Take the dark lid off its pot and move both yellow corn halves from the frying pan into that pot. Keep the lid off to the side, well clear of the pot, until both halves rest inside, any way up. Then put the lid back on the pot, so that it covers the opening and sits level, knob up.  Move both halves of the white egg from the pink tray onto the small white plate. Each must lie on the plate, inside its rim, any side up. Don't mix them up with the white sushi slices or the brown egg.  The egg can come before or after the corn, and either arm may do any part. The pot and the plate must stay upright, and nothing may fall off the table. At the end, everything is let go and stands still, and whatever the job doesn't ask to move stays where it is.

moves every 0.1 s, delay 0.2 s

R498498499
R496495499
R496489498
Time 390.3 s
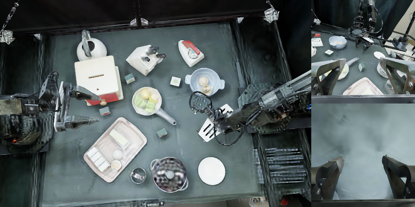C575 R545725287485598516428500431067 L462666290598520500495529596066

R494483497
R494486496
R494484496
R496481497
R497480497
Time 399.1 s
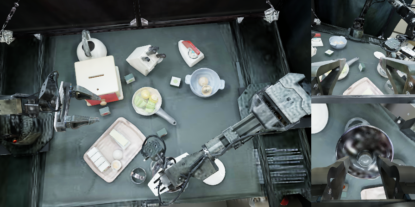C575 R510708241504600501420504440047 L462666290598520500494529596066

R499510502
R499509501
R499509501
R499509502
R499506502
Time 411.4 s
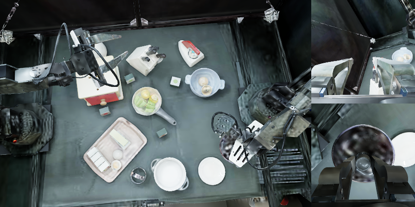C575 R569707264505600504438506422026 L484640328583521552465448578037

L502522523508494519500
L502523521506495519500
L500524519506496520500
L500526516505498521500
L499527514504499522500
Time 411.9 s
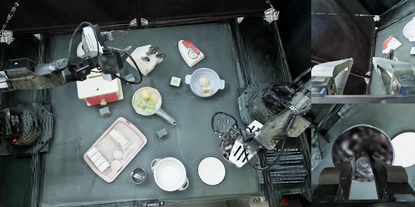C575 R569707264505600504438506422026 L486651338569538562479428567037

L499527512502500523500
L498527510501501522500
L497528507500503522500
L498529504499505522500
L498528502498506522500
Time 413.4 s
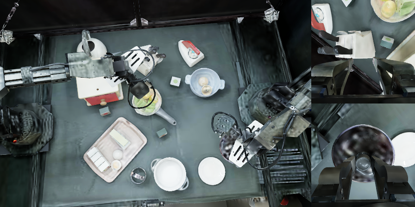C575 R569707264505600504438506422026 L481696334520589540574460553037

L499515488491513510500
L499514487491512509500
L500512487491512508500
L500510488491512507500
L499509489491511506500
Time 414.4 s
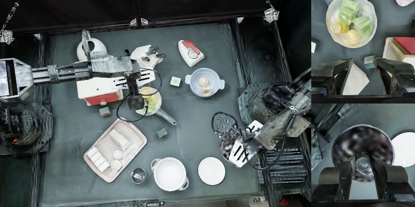C575 R569707264505600504438506422026 L479710320501600510598497522037

L500500495495505500500
L499499497496503500500
L500498499497502500500
L500497500
L499496502
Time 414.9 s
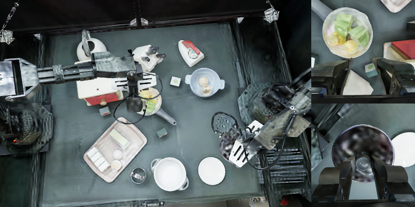C575 R569707264505600504438506422026 L479712316498600502599502512037

L499495502
L499495503
L500494503
L499495502
L499494502
L499495501
L499495501
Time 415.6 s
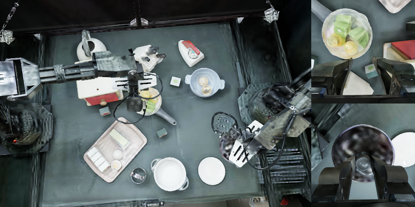C575 R569707264505600504438506422026 L479712316497600500599503511037

L500496500
L499498500
hold
hold
hold
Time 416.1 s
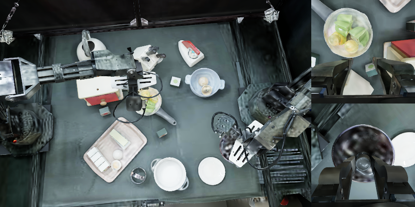C575 R569707264505600504438506422026 L479711316499600501599501511037

L507502500
L514504500
L520506500
L520511499
L518512498
L516512497
L511512496
L507512496
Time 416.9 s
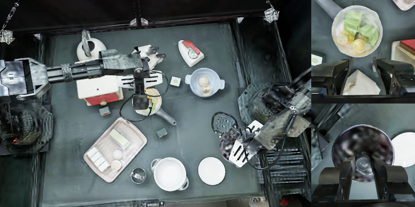C575 R569707264505600504438506422026 L485713318499600501599501511037

L505516497
L504519496
L502517495
L500517496
L500518496
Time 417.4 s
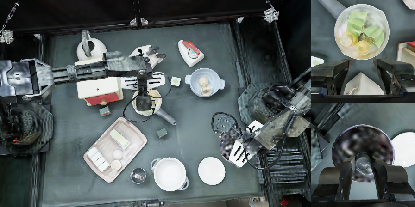C575 R569707264505600504438506422026 L487716318500600501599500511037

L501518495
L499516495
L499516495
L500517495
L500514496
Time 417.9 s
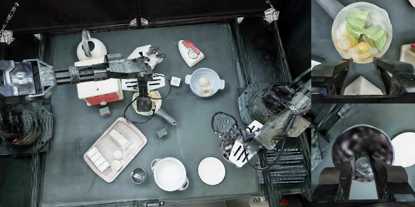C575 R569707264505600504438506422026 L487720318500600501599500511037

L500512496
L501512495
L501511496
L501509496
L501507496
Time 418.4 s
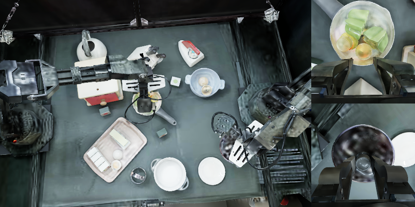C575 R569707264505600504438506422026 L487722318500600501599500511037

L500508496
L501507496
L501507496
L501505496500500501463
L501503498500500500463
L501501500500500500477
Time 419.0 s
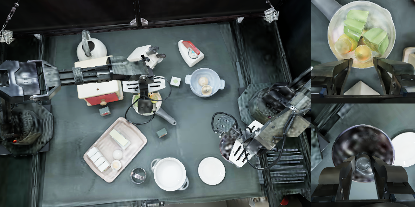C575 R569707264505600504438506422026 L487724317499600500599501511030

hold
hold
L501498500
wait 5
L503496501
L505494501
L503491501
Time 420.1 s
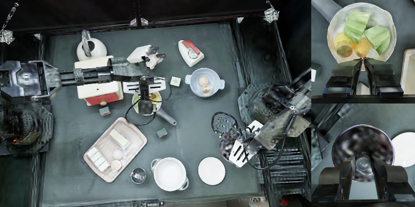C575 R569707264505600504438506422026 L488724317499600500599501511000

L501487501
L498481500
L496475499
L510467504500500499536
L525462508501500498536
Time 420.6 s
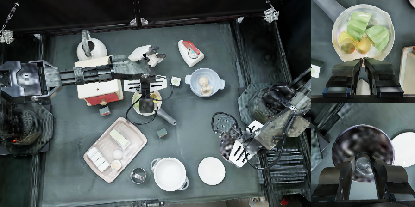C575 R569707264505600504438506422026 L488721317497600500599503511000

L527474508501500499526
L521490507500500500508
L516499506
L512500506
L509500505
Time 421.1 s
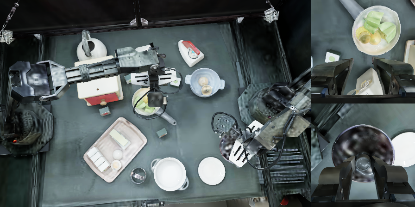C575 R569707264505600504438506422026 L497710319499600500599501511035

L508500504
L508499504
L507500504
L508500505
L504501504
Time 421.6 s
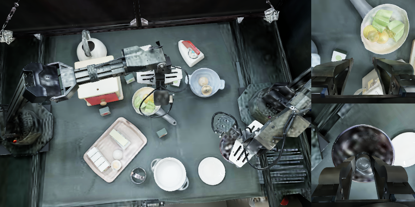C575 R569707264505600504438506422026 L501710321499600500599501511035

L502500503
L500500503
L500499503
L499499502
L499500503
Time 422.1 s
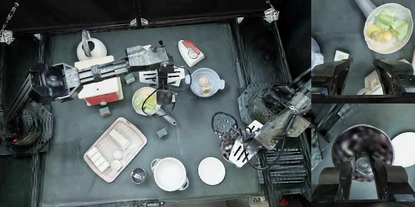C575 R569707264505600504438506422026 L503710321499600500599501511035

L499500502
L499500503
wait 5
L497501494500495500500
L494502490500490500500
L492501487500486500500
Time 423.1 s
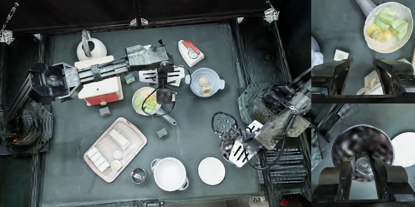C575 R569707264505600504438506422026 L503710322498600500599502512035

L493496483500485499500
L493496482501484499500
L493496483501483499500
L494497484501483499500
L494498486500482499500
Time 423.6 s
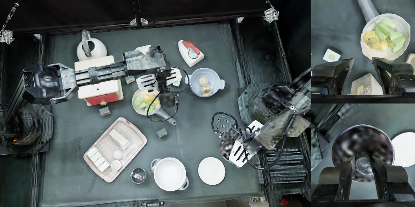C575 R569707264505600504438506422026 L500713317497600500594503535035

L494498486500483499500
L495498487501484498500
L496498487501485498500
L496499490500486499500
L497499493500492499500
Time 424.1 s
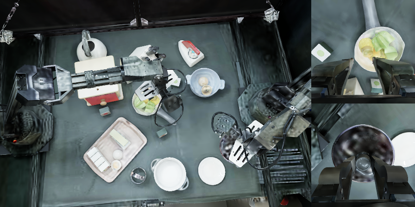C575 R569707264505600504438506422026 L499715313497600500580503560035

L499499494500497499500
L500499495
L499499495
L500503495
L500505495
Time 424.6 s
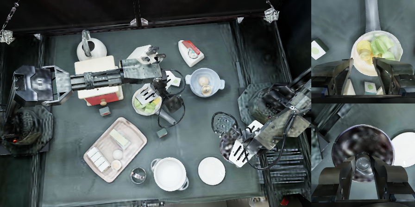C575 R569707264505600504438506422026 L498717312497600499574503567035

L500506495
L500507495
L499506496
L499508495
L499509495
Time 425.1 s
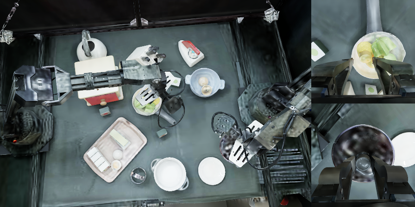C575 R569707264505600504438506422026 L499719312498600500574501567035

L499508495
L499509496
L499509495
L499508496
L499506495
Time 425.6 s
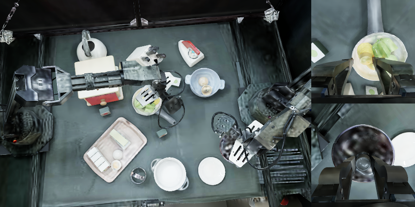C575 R569707264505600504438506422026 L499721312499600500574501567035

L499505496
L499504496
L499505496
L499504496
L499503497500500501464
L499502499500500500464
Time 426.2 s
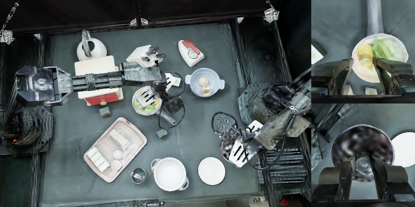C575 R569707264505600504438506422026 L499722311498600500574501567035

L499501500500500500477
L500500500500500500477
L500500500500500500477
hold
hold
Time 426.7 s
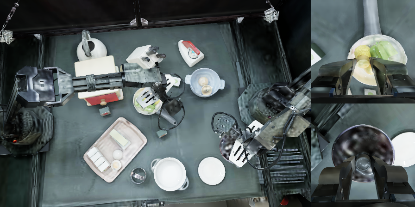C575 R569707264505600504438506422026 L499723311498600500574502567024

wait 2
L502497501
L504494501
L504488501
L504484501
L504476501
L504468501
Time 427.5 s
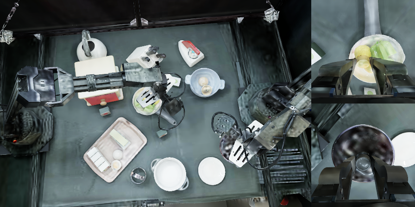C575 R569707264505600504438506422026 L498722311497600499574503567024

L503462501
L501458500501500497490
L505457488500499495490
L509460475500498493490
L510468471500499493490
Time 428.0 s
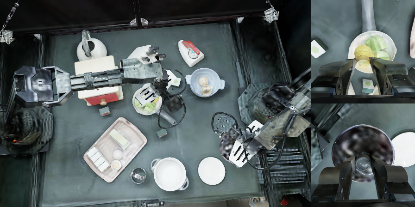C575 R569707264505600504438506422026 L498713310494600499573505568024

L512472464499500493490
L512476463498499493490
L511477467499498493490
L511479465499498492490
L512479462498498491490
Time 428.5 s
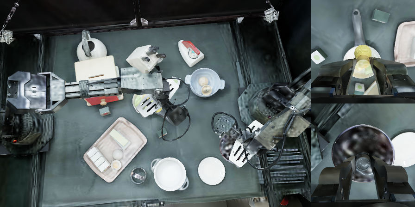C575 R569707264505600504438506422026 L501706297499600498571502570024

L510481466498499492490
L509484463498499493490
L509487462498497493490
L509487465498498493490
L509488463498499493490
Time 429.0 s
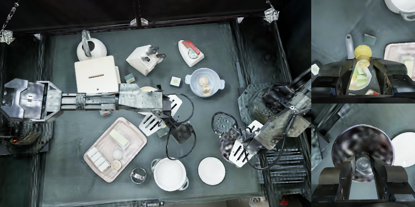C575 R569707264505600504438506422026 L506703282507600496569498573024

L509489461498498493490
L508488465498498493490
L509491463498498493490
L510492462498498493490
L510493465498498493490
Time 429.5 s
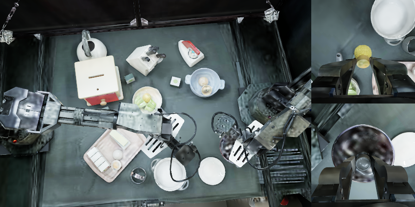C575 R569707264505600504438506422026 L509702266513599494566495575024

L511497464498499494490
L512501465499498494490
L511502467499498495490
L509499478499499495490
L508499482499500496490
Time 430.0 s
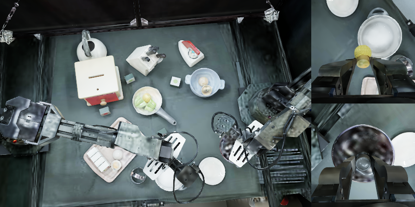C575 R569707264505600504438506422026 L512703251520598493562493578024

L509498485499499496490
L508499485499499497490
L507499484499500497490
L507497486499500496490
L507497490499500497490
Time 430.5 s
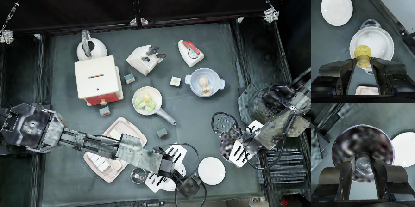C575 R569707264505600504438506422026 L514705243522597492561492579024

L507496490499500497490
L506497491499500497490
L506497490500500497490
L505496492
L505495495
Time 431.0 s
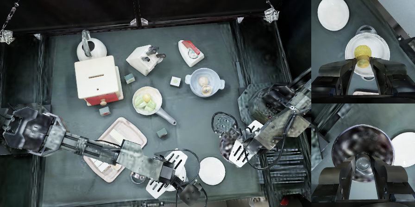C575 R569707264505600504438506422026 L515706239524597492560492579024

L505494497
L505494499
L504494498
L504493499
L503495498
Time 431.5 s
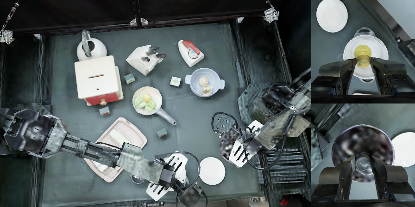C575 R569707264505600504438506422026 L516706238524597492560491579024

L502497499
L502498499
hold
hold
hold
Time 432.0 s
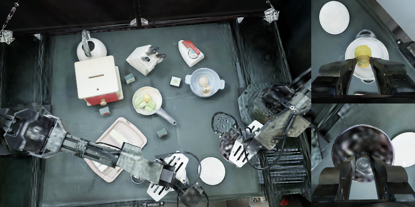C575 R569707264505600504438506422026 L517705238526596492560490579024

hold
L496508499
L492516497
L491522498
L494518500
L497510501
L497508502
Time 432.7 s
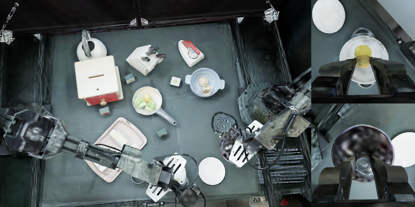C575 R569707264505600504438506422026 L516711236526596492560490579024

L497509502
L496511503
L497510501
L496509502
L497510502
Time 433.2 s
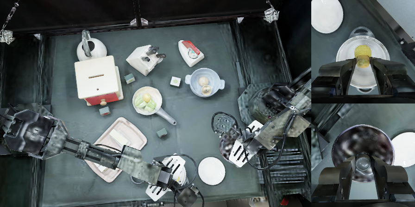C575 R569707264505600504438506422026 L516715236527596492560490579024

L497512503
L496511502
L497509502
L497510502
L497509502
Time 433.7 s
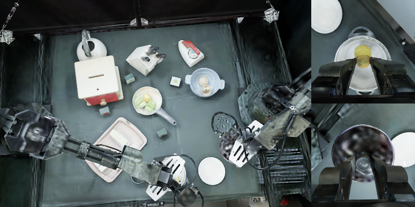C575 R569707264505600504438506422026 L516717236528596491560490579024

L497506502
L497504502
L497504502
L497504502
L497504502
L497503501
L498503502
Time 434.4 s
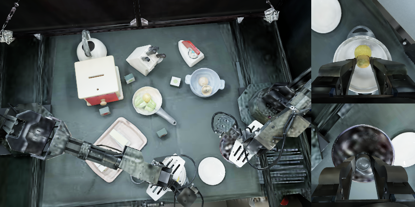C575 R569707264505600504438506422026 L516718236527596492560490579024

L498502501
L499502501
hold
hold
hold
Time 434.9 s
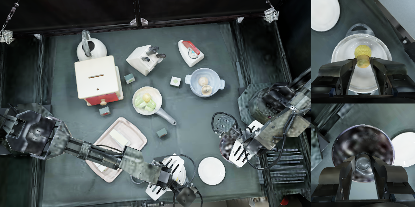C575 R569707264505600504438506422026 L515719237526596492560490579024

L500500501500500500514
L500500501500500500508
L500500500500500500506
hold
L500500499
hold
L502497499
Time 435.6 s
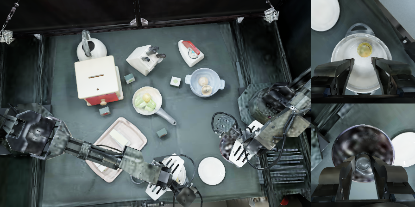C575 R569707264505600504438506422026 L515719237526596492560490579032

L504495498
L503486500
L501478500
L497474512500504499500
L496466523500509499500
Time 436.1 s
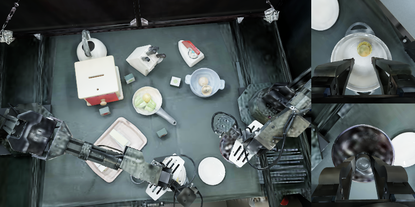C575 R569707264505600504438506422026 L514719237524597493560491579032

L496468527501508499500
L494474534501509499500
L491478536502511500500
L491481532502510500500
L490483535502511501500
